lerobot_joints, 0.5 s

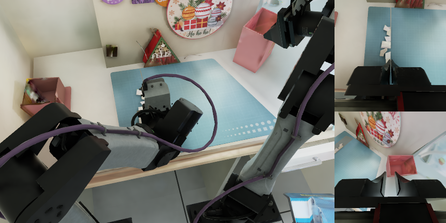R joints -45 107 89 -45 -61 -69, 392 -376 176, 77 46 -44, 57 -81 14, 27. L joints -56 89 32 7 -45 -41, 262 -32 32, 84 2 -54, 3 -100 1, 1. Camera -120 28 706, 52 -13 -85, -21 -98 2
{"right_j1.pos": -45.2, "right_j2.pos": 107.5, "right_j3.pos": 88.6, "right_j4.pos": -44.8, "right_j5.pos": -60.8, "right_j6.pos": -69.3, "right_grip.pos": 31, "left_j1.pos": -56.2, "left_j2.pos": 89.2, "left_j3.pos": 32.4, "left_j4.pos": 6.6, "left_j5.pos": -45.0, "left_j6.pos": -41.0, "left_grip.pos": 2}

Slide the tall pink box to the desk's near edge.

{"right_j1.pos": -45.3, "right_j2.pos": 107.6, "right_j3.pos": 89.0, "right_j4.pos": -45.8, "right_j5.pos": -60.8, "right_j6.pos": -69.7, "right_grip.pos": 30, "left_j1.pos": -56.2, "left_j2.pos": 89.5, "left_j3.pos": 32.9, "left_j4.pos": 5.6, "left_j5.pos": -44.4, "left_j6.pos": -40.7, "left_grip.pos": 0}
